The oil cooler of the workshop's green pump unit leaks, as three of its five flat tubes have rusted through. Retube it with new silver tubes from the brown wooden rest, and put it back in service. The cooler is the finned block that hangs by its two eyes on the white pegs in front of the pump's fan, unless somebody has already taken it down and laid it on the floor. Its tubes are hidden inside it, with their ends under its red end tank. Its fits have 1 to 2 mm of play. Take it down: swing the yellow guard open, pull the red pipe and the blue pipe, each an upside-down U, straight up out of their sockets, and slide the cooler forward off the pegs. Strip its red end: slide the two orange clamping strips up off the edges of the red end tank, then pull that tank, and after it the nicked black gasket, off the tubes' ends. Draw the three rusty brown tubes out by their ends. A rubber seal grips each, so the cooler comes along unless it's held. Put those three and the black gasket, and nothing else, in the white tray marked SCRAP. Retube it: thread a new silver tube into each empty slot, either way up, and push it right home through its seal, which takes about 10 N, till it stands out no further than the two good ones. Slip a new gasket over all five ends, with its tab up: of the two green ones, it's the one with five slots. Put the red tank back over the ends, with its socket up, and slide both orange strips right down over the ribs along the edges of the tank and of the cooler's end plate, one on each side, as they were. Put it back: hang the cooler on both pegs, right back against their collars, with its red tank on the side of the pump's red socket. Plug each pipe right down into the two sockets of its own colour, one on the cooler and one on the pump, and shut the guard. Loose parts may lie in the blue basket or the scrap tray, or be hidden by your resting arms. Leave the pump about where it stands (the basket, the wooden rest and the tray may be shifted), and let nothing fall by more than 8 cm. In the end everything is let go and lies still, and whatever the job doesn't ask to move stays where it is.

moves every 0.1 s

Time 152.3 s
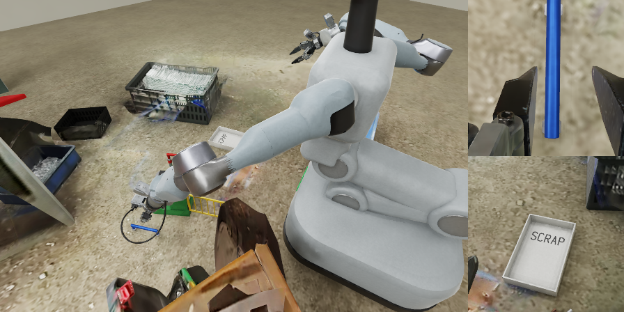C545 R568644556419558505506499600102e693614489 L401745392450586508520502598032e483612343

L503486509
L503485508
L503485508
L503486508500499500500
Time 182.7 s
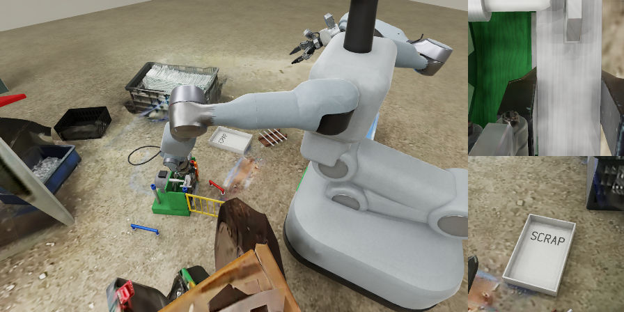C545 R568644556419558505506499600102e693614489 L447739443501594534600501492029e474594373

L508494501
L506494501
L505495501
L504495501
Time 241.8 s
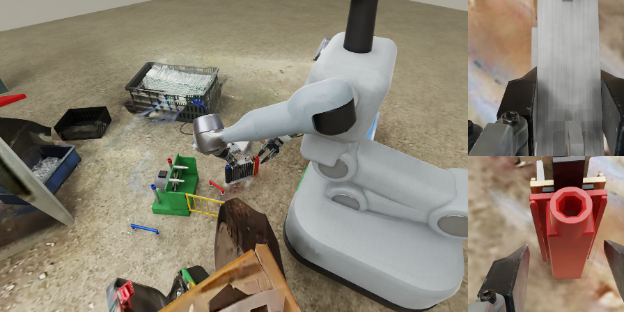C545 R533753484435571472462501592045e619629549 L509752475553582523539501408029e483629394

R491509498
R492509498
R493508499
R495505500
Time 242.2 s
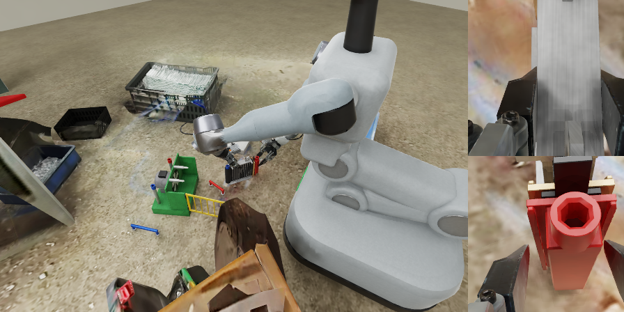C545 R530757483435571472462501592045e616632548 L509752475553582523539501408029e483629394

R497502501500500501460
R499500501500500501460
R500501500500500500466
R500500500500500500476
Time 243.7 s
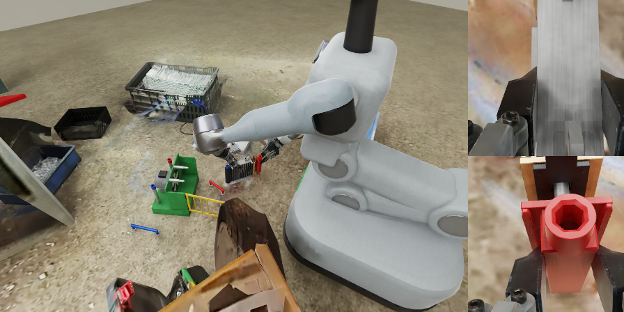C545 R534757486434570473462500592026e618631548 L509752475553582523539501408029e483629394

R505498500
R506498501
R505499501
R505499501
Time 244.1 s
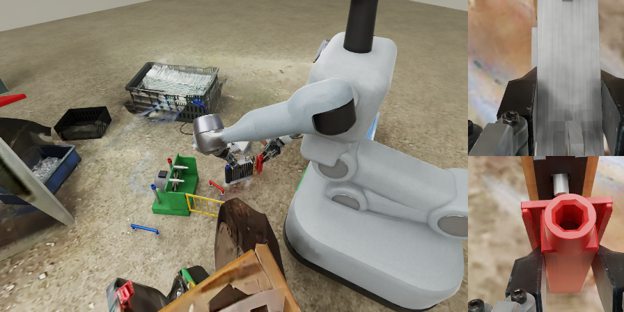C545 R536756486434570473462500592026e619630549 L509752475553582523539501408029e483629394

R505499500
R506498501
R505498501
R503499500
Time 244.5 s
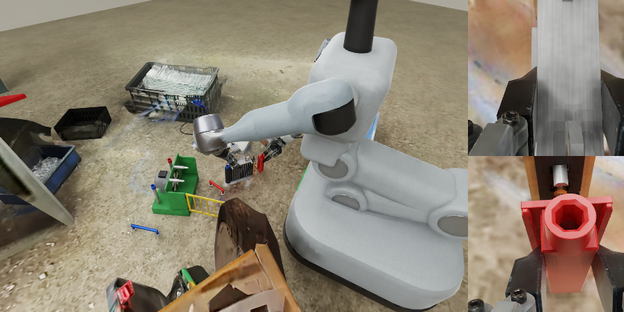C545 R537756487434570473462500592026e620629549 L509752475553582523539501408029e483629394

hold
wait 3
R501498505
R501497511499501500490
R501497517500502501490
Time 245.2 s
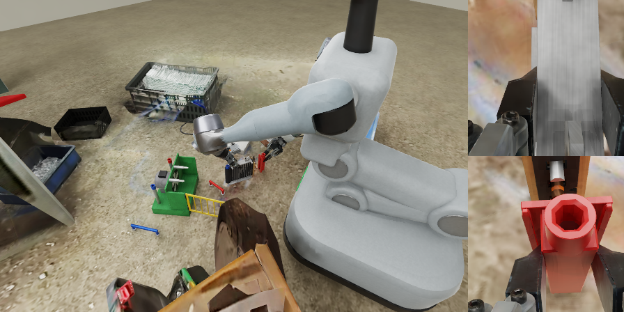C545 R539755489434570472462501593026e622627550 L509752475553582523539501408029e483629394

R499497518500502502490
R500497519500502501490
R500497519501503501490
R498496519501503501490
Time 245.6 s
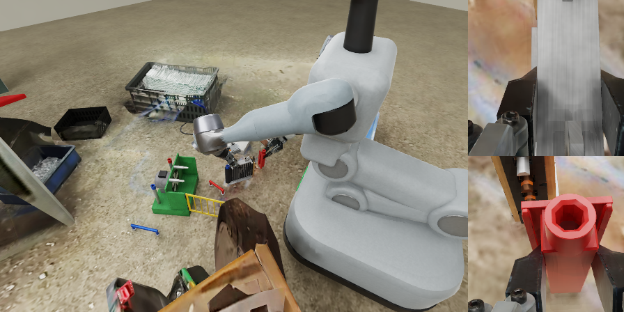C545 R539754495432569474465501594026e624625550 L509752475553582523539501408029e483629394

R498497515
R494498514500502502490
R488497514500503502490
R487498514500503501490
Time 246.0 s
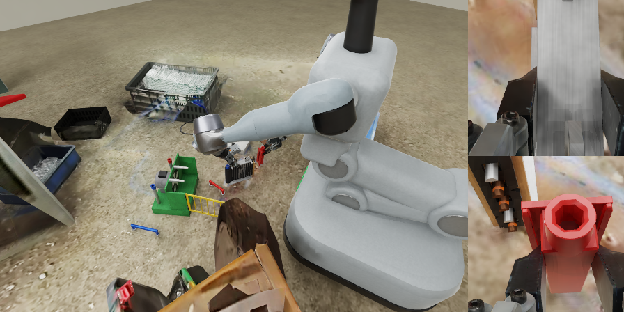C545 R537753499431568476468501595026e624624550 L509752475553582523539501408029e483629394

R486498512500502502490
R486498513500502502490
R486498513500503502490
R485497513500503502490
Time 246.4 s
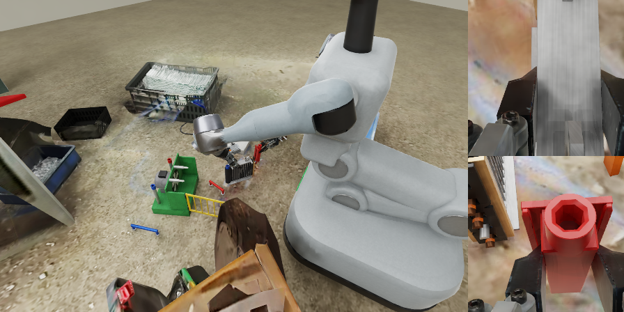C545 R533753503428566477471501596026e623625550 L509752475553582523539501408029e483629394

R489498509
R487498506
R484499504500502501490
R481498505
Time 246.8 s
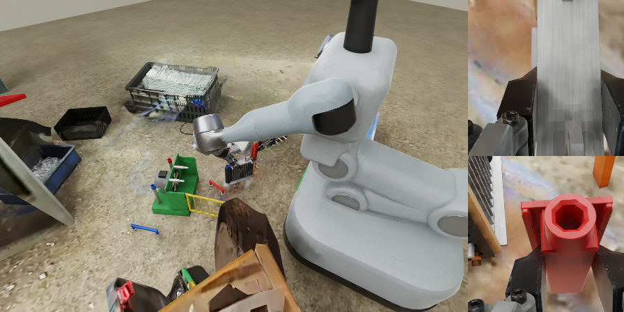C545 R529752505427565479472501596026e622626550 L509752475553582523539501408029e483629394

R482499505500502502490
R483499506
R484500504500502501490
R485500505
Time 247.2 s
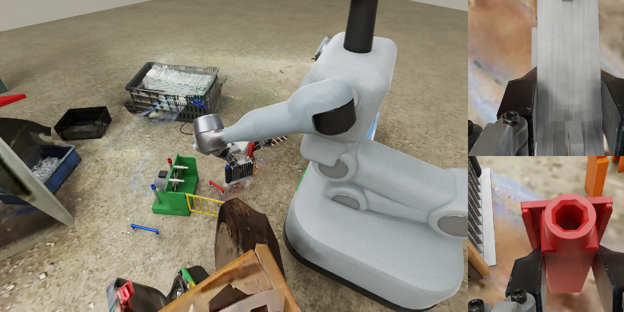C545 R523753506426564480474501597026e619627550 L509752475553582523539501408029e483629394

R486499504500502501490
R488499505
R491502504
R493504504
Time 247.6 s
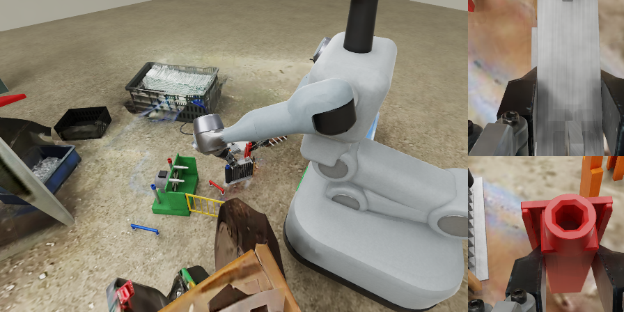C545 R520753507425564481476501597026e618629549 L509752475553582523539501408029e483629394

R494505503
R494505502
R495505502500501501490
R496505502
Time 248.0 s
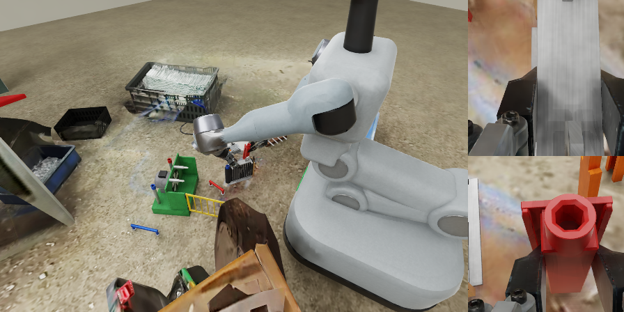C545 R518755507425563481476501597026e616631549 L509752475553582523539501408029e483629394

R497505502
R496504503
R495504503
R495504502
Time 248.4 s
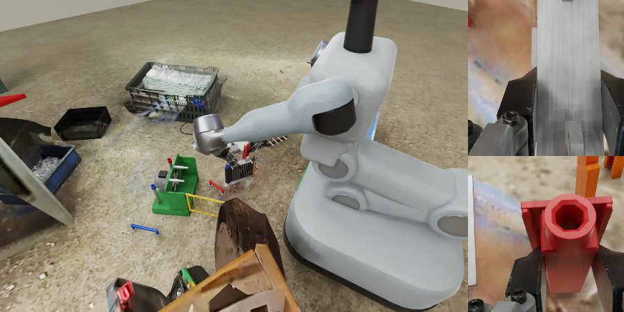C545 R518757507425563481476501597026e615632548 L509752475553582523539501408029e483629394

R496503501
R498503501
R498504502
R498505501
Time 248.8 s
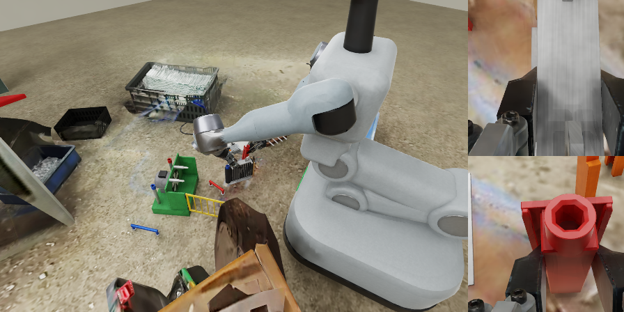C545 R517758507425563481476501597026e614633548 L509752475553582523539501408029e483629394

R498505501
R499504501
R499502502500501500520
R498501502500501500520
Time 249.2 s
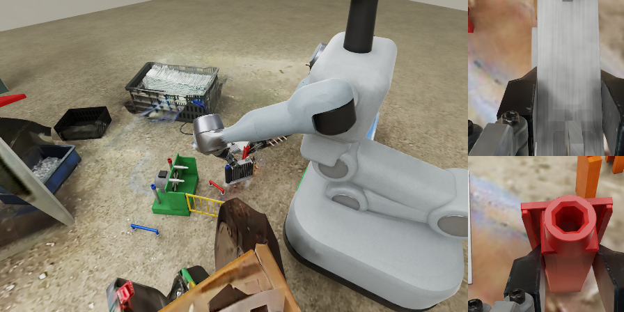C545 R517759507425563481476501597027e614634547 L509752475553582523539501408029e483629394

R499501501500501500518
R499500501500500500506
hold
R498500502
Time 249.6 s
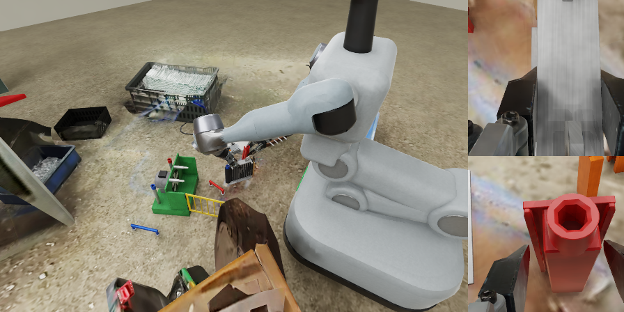C545 R517760507425563481476501597045e614634547 L509752475553582523539501408029e483629394

R498500502
R498500503
R498500502
R498500502
R498500502
R498500502
R498500502
R498499501
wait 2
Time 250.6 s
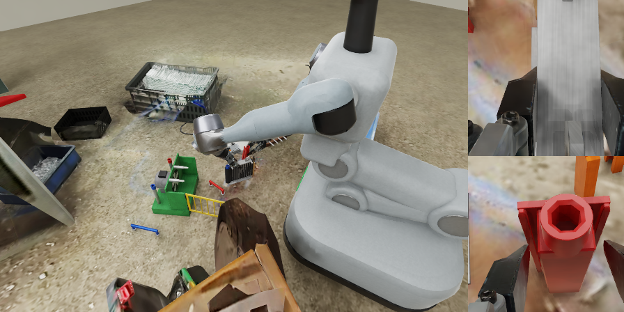C545 R517760508425563481477501597045e614634547 L509752475553582523539501408029e483629394

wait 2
R504496501
R510493502
R513492504
R514492502
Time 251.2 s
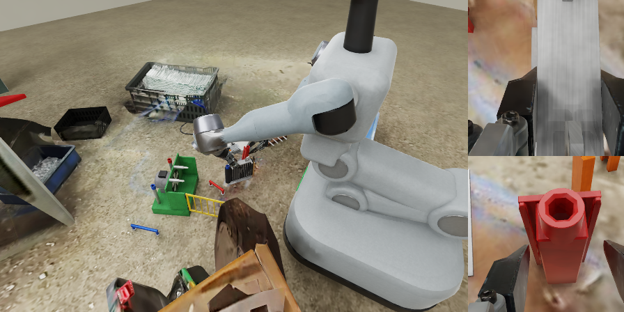C545 R520757509425563482477501597045e616631548 L509752475553582523539501408029e483629394

R513491501500500501500
R513491501
R515494500500499501487
R517496498500499501487
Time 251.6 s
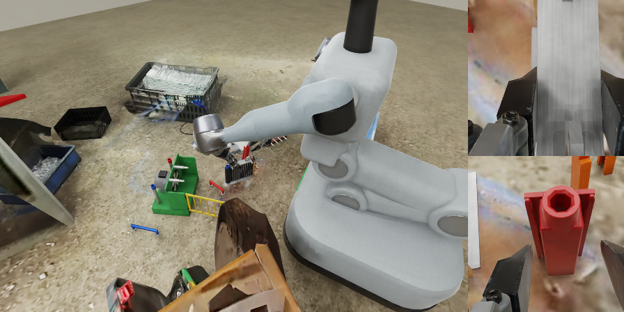C545 R524753509423561481476500597038e620628549 L509752475553582523539501408029e483629394

R518498498499499501491
R518497498
R518498498500498500500
R518497497500498501500
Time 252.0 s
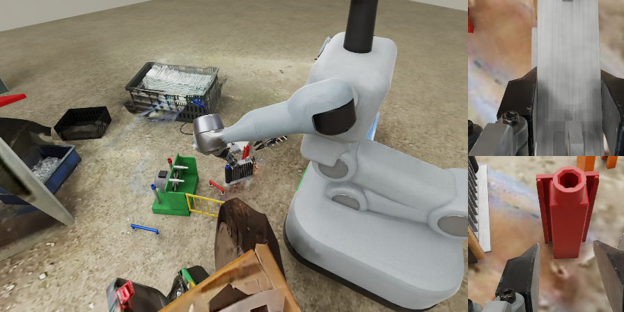C545 R529752509423560480475500597033e623627550 L509752475553582523539501408029e483629394

R518497498499498501500
R514500499
R510498494500498501500
R508495488
